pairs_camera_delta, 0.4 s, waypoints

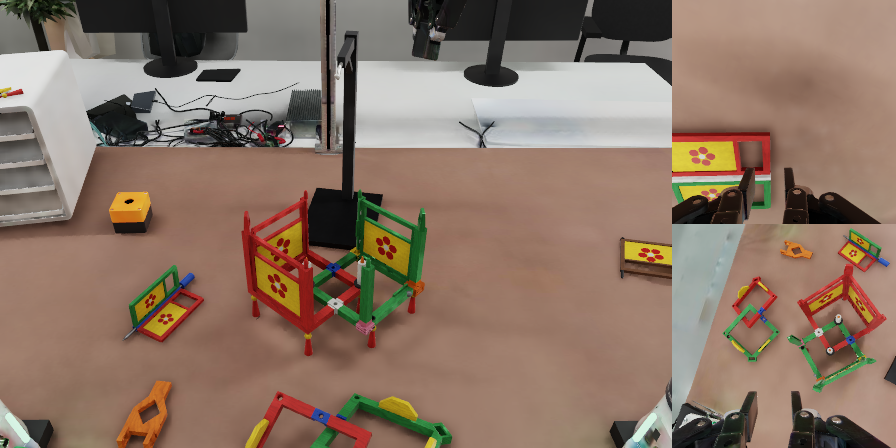R 129 -249 833, -17 94 28, -32 -32 89, 28. L -854 192 982, 18 94 30, 89 -28 35, 24. Camera 817, 1 -81 -59

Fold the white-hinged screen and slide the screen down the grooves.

R: position x=-36 y=-9 z=-11 rotation rx=-11.2 ry=+15.5 rz=+9.1 grip=-1 | L: position x=-9 y=-2 z=-2 rotation rx=+0.0 ry=+0.7 rz=+2.7 grip=+1
